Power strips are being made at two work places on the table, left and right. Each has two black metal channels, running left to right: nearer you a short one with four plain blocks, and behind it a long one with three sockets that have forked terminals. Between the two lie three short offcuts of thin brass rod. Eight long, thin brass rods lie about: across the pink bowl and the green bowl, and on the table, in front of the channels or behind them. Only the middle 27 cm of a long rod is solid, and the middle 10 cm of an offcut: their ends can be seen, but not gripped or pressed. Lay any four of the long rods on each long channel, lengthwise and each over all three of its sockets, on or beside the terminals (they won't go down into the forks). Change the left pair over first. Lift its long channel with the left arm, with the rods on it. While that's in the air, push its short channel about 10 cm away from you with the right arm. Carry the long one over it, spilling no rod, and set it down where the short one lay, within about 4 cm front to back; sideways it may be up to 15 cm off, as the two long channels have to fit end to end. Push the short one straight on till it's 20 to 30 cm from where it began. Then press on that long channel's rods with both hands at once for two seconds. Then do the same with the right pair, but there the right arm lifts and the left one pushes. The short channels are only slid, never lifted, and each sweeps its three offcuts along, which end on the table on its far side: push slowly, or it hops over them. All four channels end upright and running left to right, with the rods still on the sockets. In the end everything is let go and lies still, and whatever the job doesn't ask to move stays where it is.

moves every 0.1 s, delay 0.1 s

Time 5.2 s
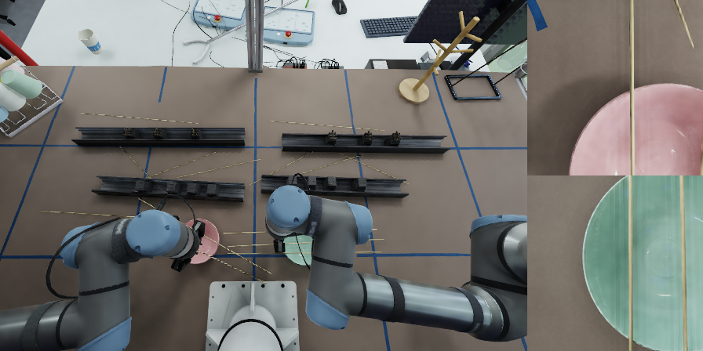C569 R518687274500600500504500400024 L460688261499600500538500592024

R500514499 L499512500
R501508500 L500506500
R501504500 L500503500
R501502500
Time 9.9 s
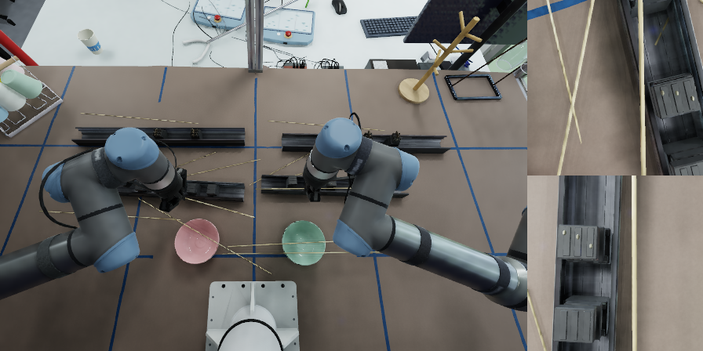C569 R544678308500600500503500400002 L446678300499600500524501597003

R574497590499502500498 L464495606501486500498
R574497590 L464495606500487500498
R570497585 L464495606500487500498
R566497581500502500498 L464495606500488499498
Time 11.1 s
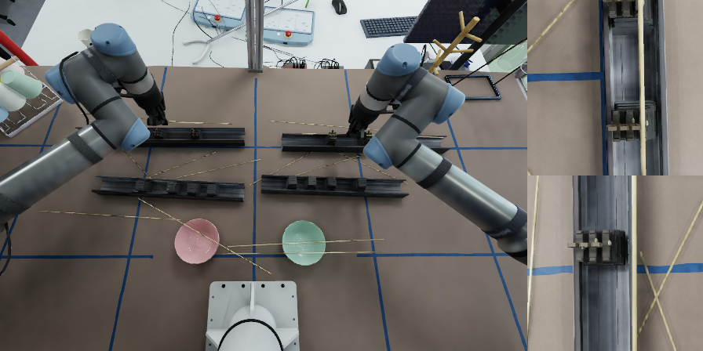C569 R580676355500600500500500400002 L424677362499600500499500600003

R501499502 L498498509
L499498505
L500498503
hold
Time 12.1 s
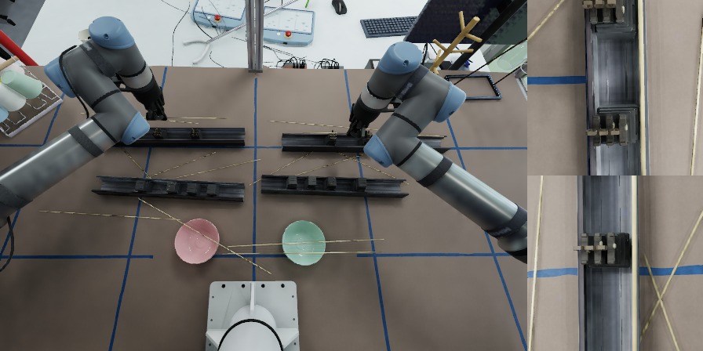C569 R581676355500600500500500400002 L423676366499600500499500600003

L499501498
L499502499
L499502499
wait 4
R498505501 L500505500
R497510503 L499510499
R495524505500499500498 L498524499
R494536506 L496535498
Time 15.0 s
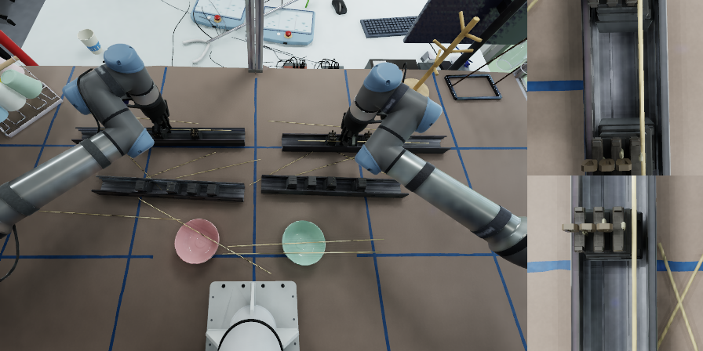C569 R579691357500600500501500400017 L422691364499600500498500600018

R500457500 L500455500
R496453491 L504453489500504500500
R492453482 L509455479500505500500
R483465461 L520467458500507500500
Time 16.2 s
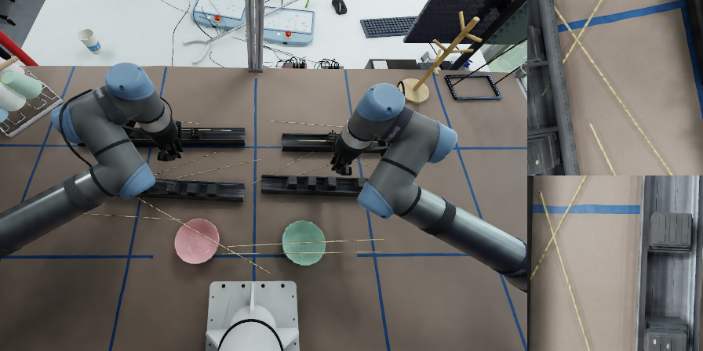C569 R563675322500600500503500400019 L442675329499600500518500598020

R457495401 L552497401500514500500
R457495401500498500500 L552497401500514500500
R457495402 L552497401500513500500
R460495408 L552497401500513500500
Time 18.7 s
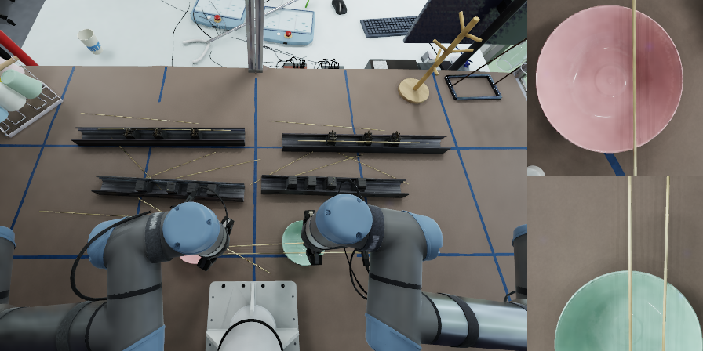C569 R538673266500600500506500400019 L480674261500600500545500589020

R491552499 L501552500
R493553499 L500552500
R496544499 L499543500
R498534499 L499534500
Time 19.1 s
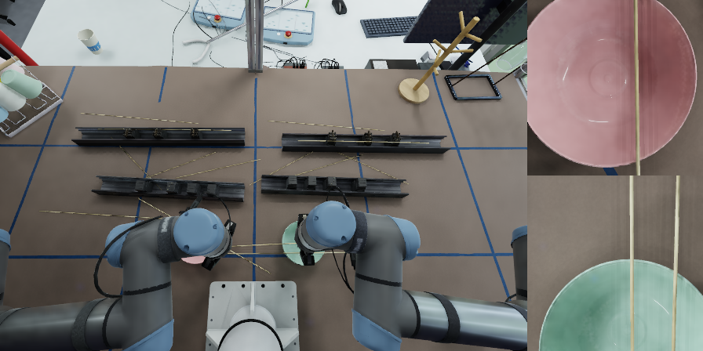C569 R536684266500600500506500400019 L481685261500600500545500589020

R500523499 L499522500
R500514499 L499514500
R501508500 L499508500
R501505500 L499504500
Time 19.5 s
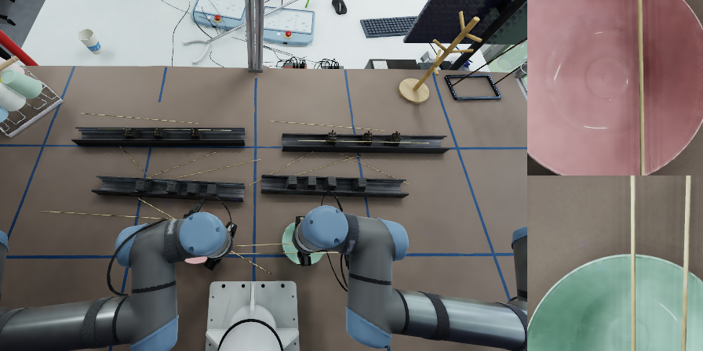C569 R535691266500600500506500400019 L481691261500600500545500589020

R501503500 L499503500
R501502500 L499502500
hold
hold
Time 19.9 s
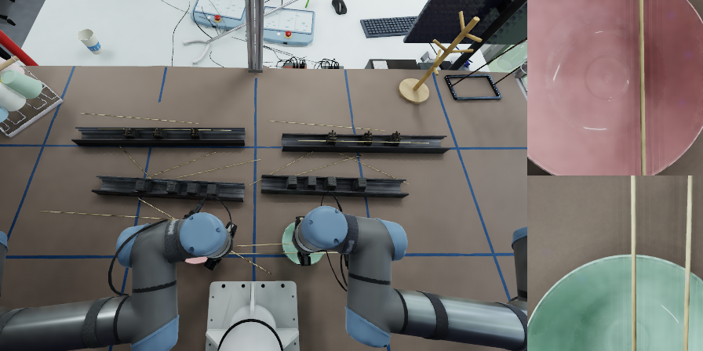C569 R535691266500600500506500400019 L481692261499600500545500589020

hold
hold
hold
R499500500500501500481 L500500500500501500481
R499500500500501500481 L500499500500501500481
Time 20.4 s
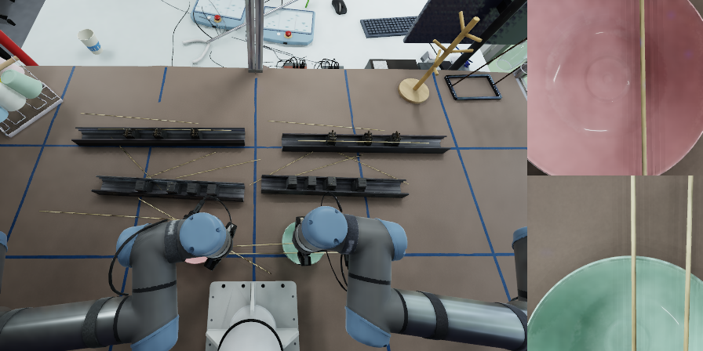C569 R536692266500600500506500400019 L481692261499600500545500589020

R499500500500501500481 L500499500500501500481
R499499500
R499492500500500500495 L500492500
R500484500 L500485500
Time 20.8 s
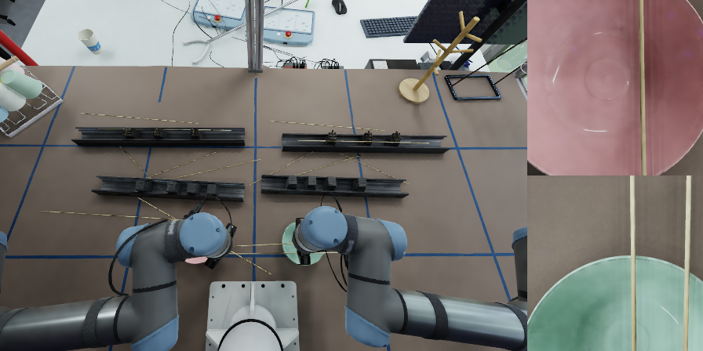C569 R536692266500600500505500400002 L480692261499600500546500589003

R500471500 L501471500
R500459500 L501460500
R500460500 L501460501
R500464500 L501464501
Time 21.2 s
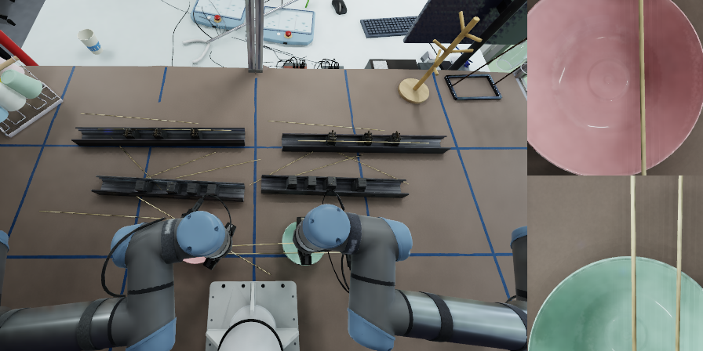C569 R536686266500600500505500400002 L480686261499600500546500589003

R500475500 L500475501
R500484501 L500484501
R500491501 L500491500
R500495501 L501495500
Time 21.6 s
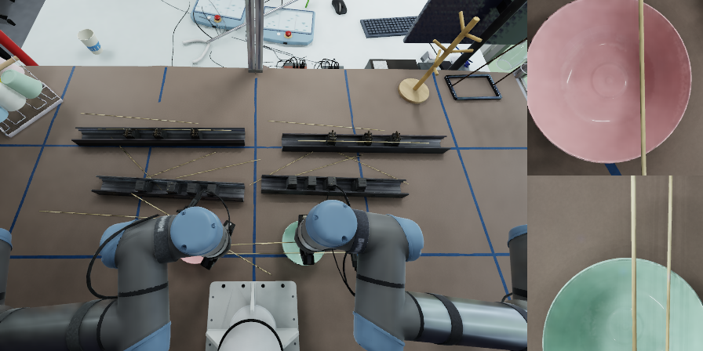C569 R536679266500600500505500400002 L480680261499600500546500589003

R500497501 L501497500
R500498500 L501498501
hold
hold
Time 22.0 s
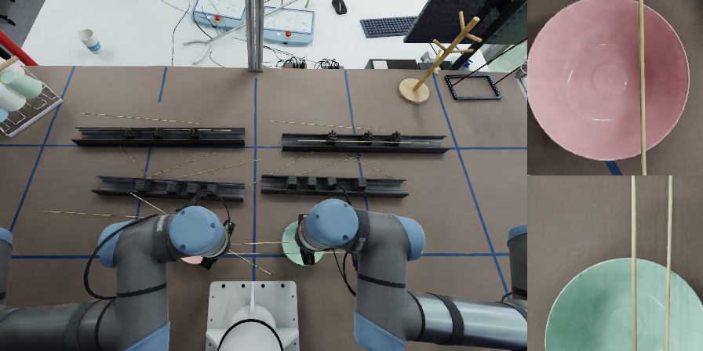C569 R536679266500600500505500400002 L481679261499600500546500589003

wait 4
R504500506 L497501505
R507500511 L495501510500499500498
R517500528 L488500527500497500498
R526500542 L481500541500496500498
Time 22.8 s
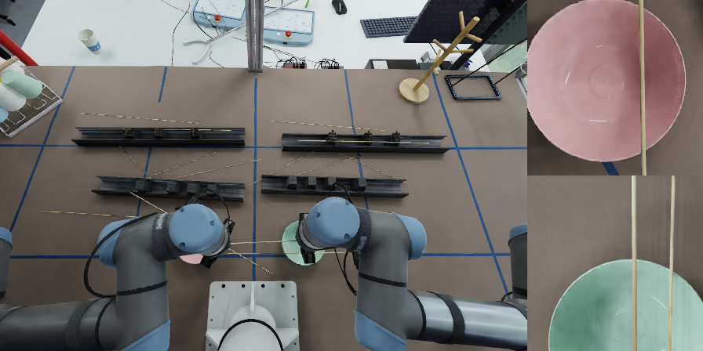C569 R536678267500600500505500400002 L480678263499600500546500589003

R537500561 L473499561500493500498
R546499575 L466499576500491500498
R552499585 L461498586500489500498
R556498590500501500498 L458498593500487500498
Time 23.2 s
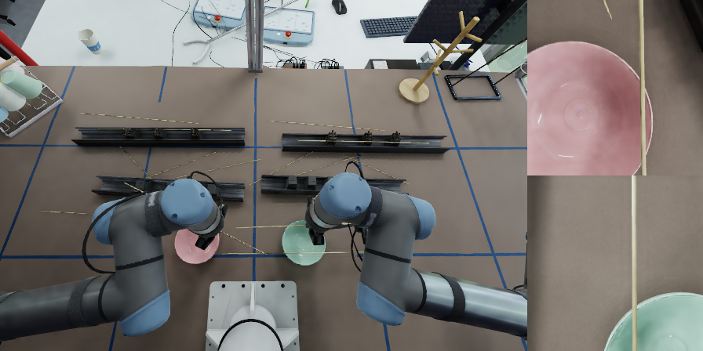C569 R544678280500600500505500400002 L475678275500600500541500591003

R558498593 L457497596500485500498
R559498595 L456497597500484500498
R559498595500502500498 L456497598500483500498
R559498596 L456496598500483500498
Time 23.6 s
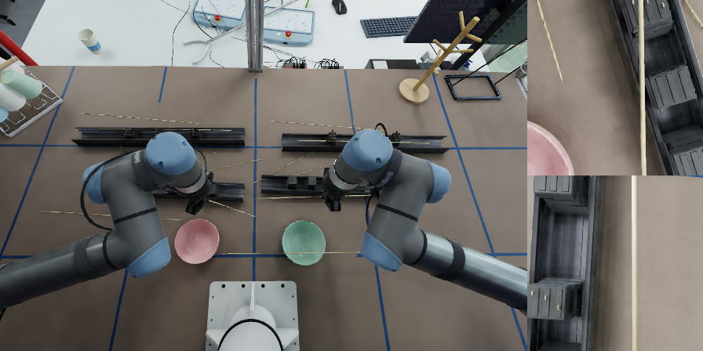C569 R557678302500600500504500400002 L464678298499600500530500595003

R559497596 L457496599500483500498
R558497596 L456496599500483500498
R558497596 L457496599500483500498
R558497596500501500498 L457497598500484500498
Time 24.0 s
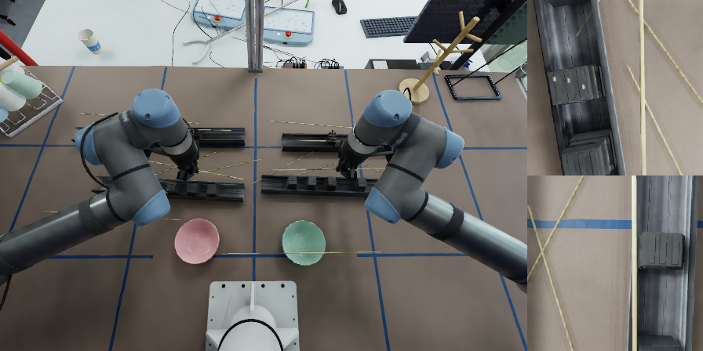C569 R570677326500600500503500400002 L454677322499600500516500599003

R555497591 L459497592500486500498
R552497585 L462497586500488500498
R545497573 L467497573500491500498
R539497563 L472497563500493500498
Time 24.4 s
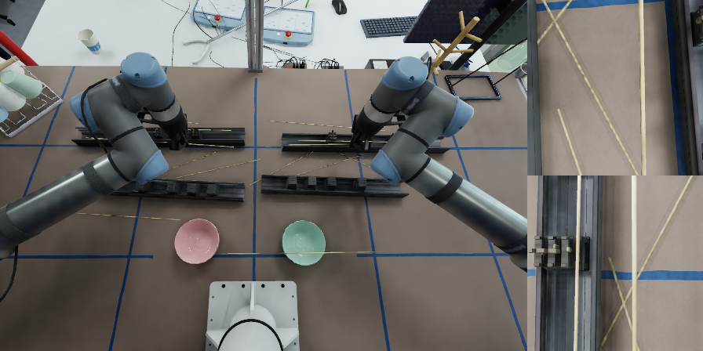C569 R583677348500600500503500400002 L443677344499600500504500600003

R529498548 L479498547500495500498
R522499536 L485498535500497500498
R514499523 L490499522
R508499514 L494499513
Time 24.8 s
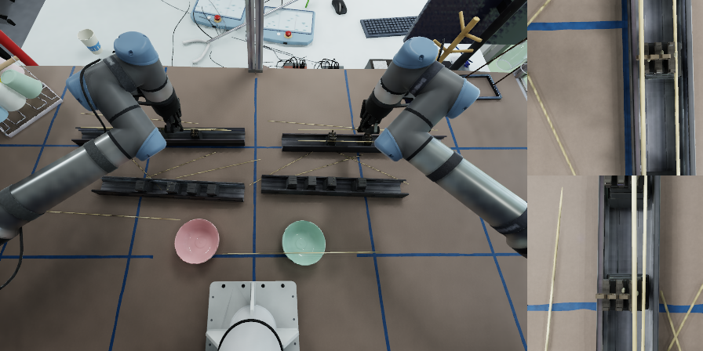C569 R591676360500600500502500400002 L438676356499600500499500600003

R504500508 L497499507
R501500504 L499499504
R500500502
hold
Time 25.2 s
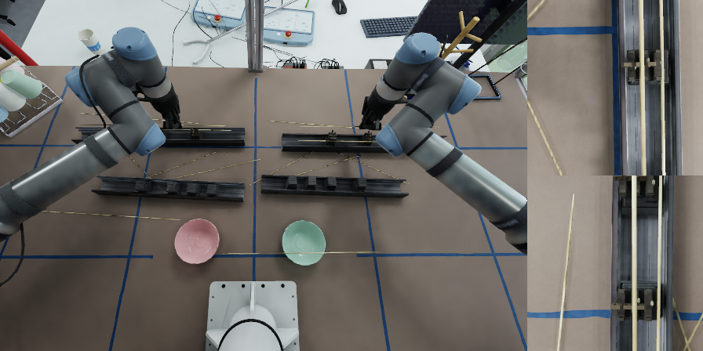C569 R593676363500600500502500400002 L437676359499600500498500600003

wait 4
R500506499 L500507499
R500513499 L500514500
R500524499 L500524500
R500534498 L500534500
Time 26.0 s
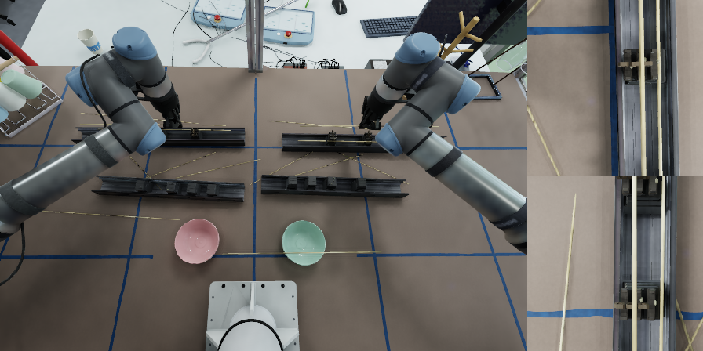C569 R592677363500600500503500400002 L437677359499600500498500600003

R501532498 L500532500
R501529498 L499529500
R501520498 L500520500
R501513498 L500513499
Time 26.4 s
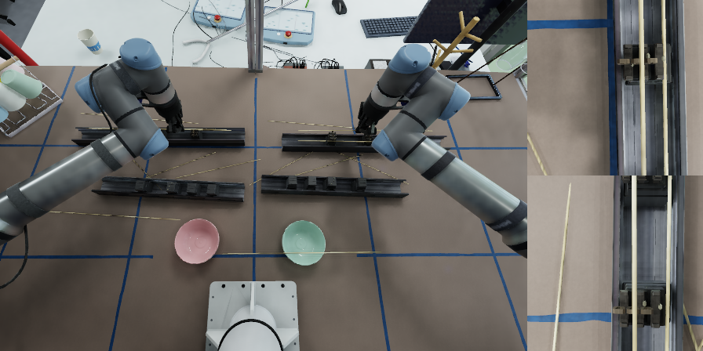C569 R592684363500600500503500400002 L436684360499600500498500600003

R501508499 L500507499
R501505499 L501504499
R501503499 L500502499
R501502499 L500502499
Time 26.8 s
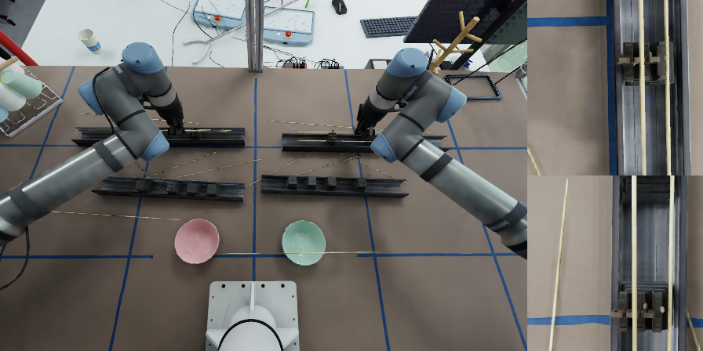C569 R592686363500600500503500400002 L436686360499600500498500600003

hold
hold
hold
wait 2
R500500500500501500517 L500500500500499500517
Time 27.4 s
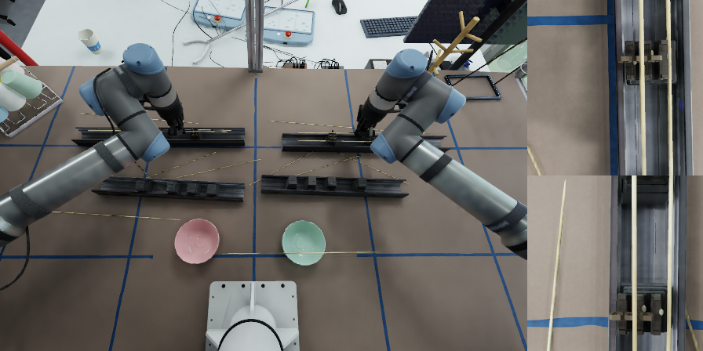C569 R592687363500600500502500400002 L437686359499600500498500600003

R500499500500501500517 L500500500500500500517
R500493500500501500517 L500493500500500500517
R500486500500501500517 L500486500500500500517
R497474496 L496473495
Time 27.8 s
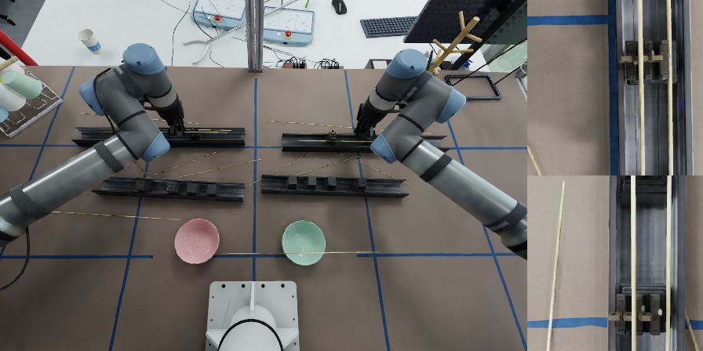C569 R592686363500600500502500400017 L437686359499600500498500600018

R494463492 L492463491
R482466476 L479467474500501499500
R472472461 L468474459
R458481443 L454484440500502500500
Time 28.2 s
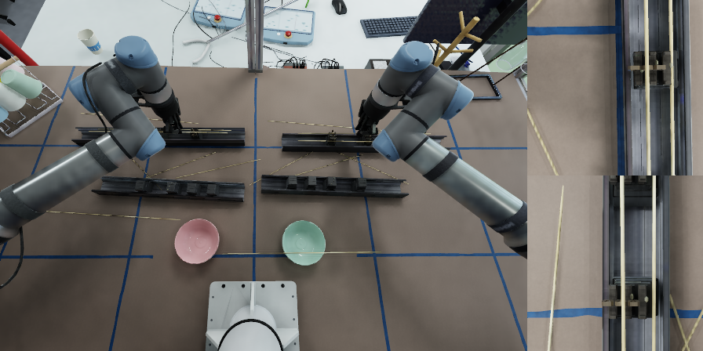C569 R591679360500600500501500400019 L435680356499600500498500600020

R448489428 L444491427
R441492418 L438496417500503500500
R437494412 L434498411500503500500
R435495410 L432499408500503500500
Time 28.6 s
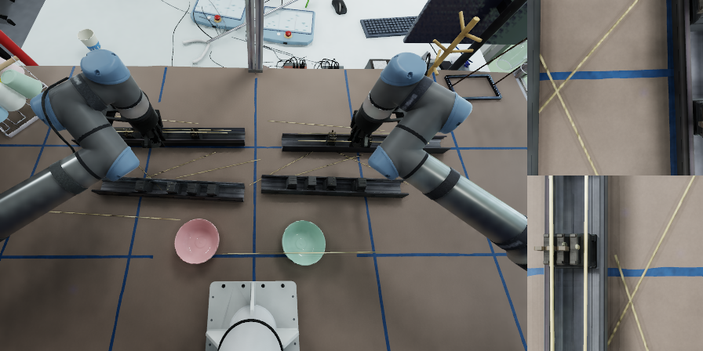C569 R579676345500600500501500400019 L422677340499600500500500600020

R434495408500499500500 L432499407500503500500
R434496408 L432500406
R434496408 L432500406500503500500
R434496408 L435505411
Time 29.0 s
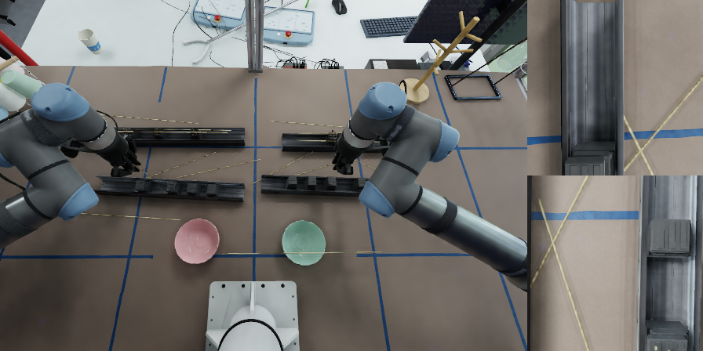C569 R564675323500600500502500400019 L406678318499600500502500600020

R434496408 L439509416
R434495408 L448513428
R433495408 L456515439
R433495408 L467514454
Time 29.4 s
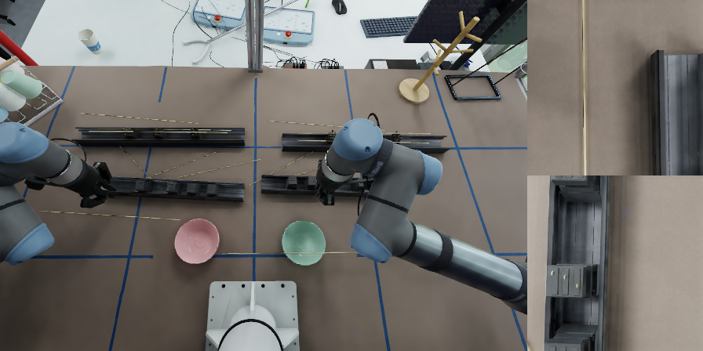C569 R548674300501600500502500400019 L391680297499600500504500600020

R432495408 L476512467
R436495412 L485508479
R439495417 L491505488
R448496428 L496502494
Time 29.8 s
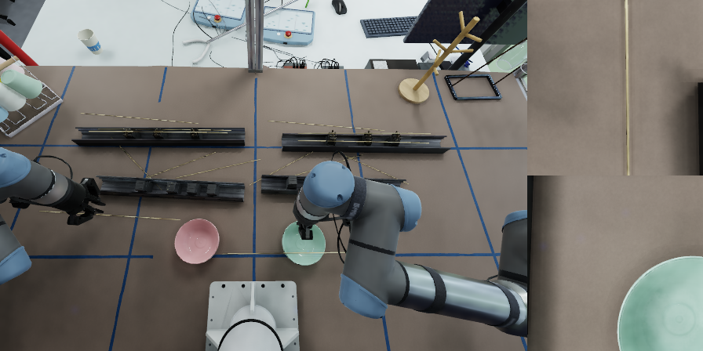C569 R533674278501600500502500400019 L385683288499600500504500600020

R455496438 L498501497
R465497453
R474497466
R483498478
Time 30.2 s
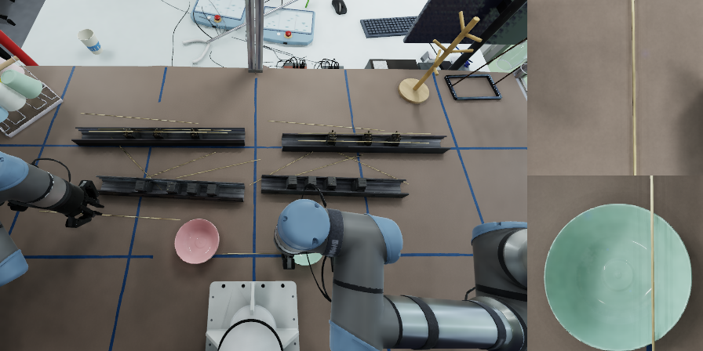C569 R522673262501600500502500400019 L384684287499600500504500600020

R489498487
R494499493
R496499497
R497499499
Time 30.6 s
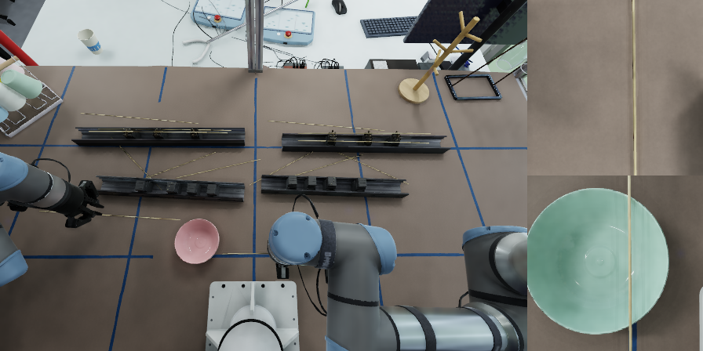C569 R519673258501600500502500400019 L384684287499600500504500600020

R498499500
hold
hold
hold
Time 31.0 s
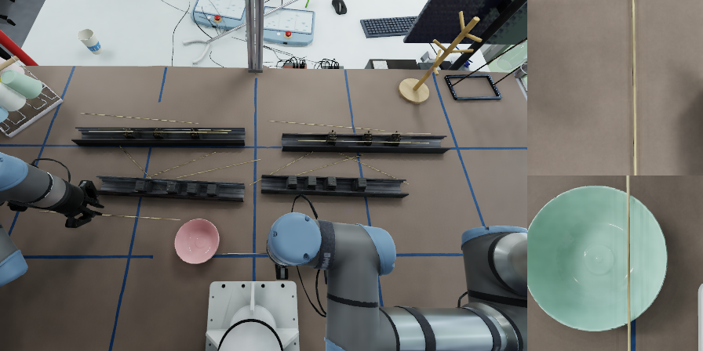C569 R519672258500600500502500400019 L384684287499600500504500600020

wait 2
R500507500 L500505501
R500514500 L500511501
R500531500 L500526501
R501546500 L500540501500501500500
R501551500 L500548501
R501552500 L500551500
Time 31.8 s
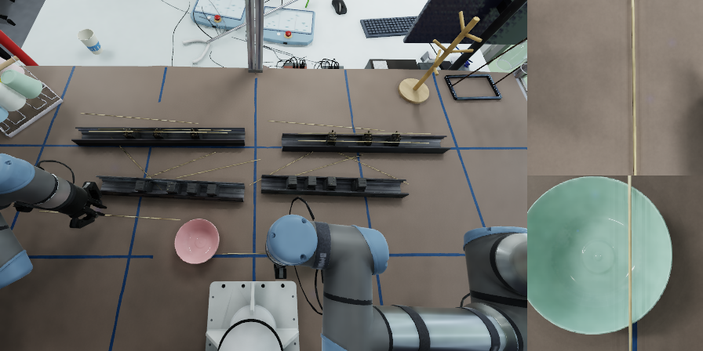C569 R518678258500600500502500400019 L384689287499600500504500600020

R502543500 L500544500
R502533500 L500536499
R502522500 L500525499
R501513500 L500517500
